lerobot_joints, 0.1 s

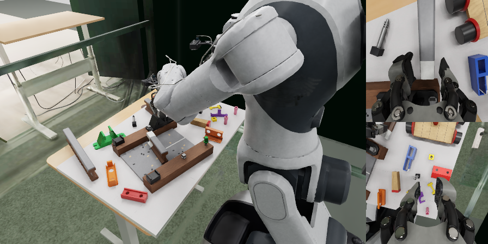R joints -75 -19 70 -127 -25 27 62, 390 -285 214, 48 13 -87, 26 -97 0, 28. L joints 35 -97 -23 -52 43 33 -47, 518 -76 67, 48 -16 -86, -32 -95 0, 46. Camera -114 660 698, 44 -67 -60, -83 -55 0
{"right_j1.pos": -74.6, "right_j2.pos": -18.9, "right_j3.pos": 70.2, "right_j4.pos": -126.7, "right_j5.pos": -24.6, "right_j6.pos": 26.8, "right_j7.pos": 62.3, "right_grip.pos": 23, "left_j1.pos": 35.2, "left_j2.pos": -96.7, "left_j3.pos": -22.9, "left_j4.pos": -51.6, "left_j5.pos": 43.2, "left_j6.pos": 32.8, "left_j7.pos": -47.2, "left_grip.pos": 38}

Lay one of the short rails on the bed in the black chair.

{"right_j1.pos": -74.6, "right_j2.pos": -18.9, "right_j3.pos": 70.2, "right_j4.pos": -126.7, "right_j5.pos": -24.6, "right_j6.pos": 26.8, "right_j7.pos": 62.3, "right_grip.pos": 23, "left_j1.pos": 35.1, "left_j2.pos": -98.4, "left_j3.pos": -23.3, "left_j4.pos": -47.8, "left_j5.pos": 42.9, "left_j6.pos": 31.3, "left_j7.pos": -45.5, "left_grip.pos": 38}
